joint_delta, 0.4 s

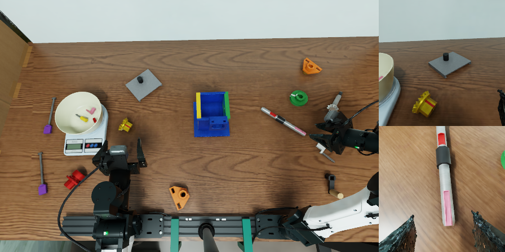R joints -43 111 68 -56 -48 -100, 305 -372 78, 45 61 -65, 79 -62 -4, 46. L joints 1 1 1 -8 -3 4, 241 263 169, 98 8 -15, 7 -99 -9, 92. Camera 68 33 799, 34 4 -94, 0 -100 -4

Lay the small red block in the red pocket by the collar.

R499546509507458452499
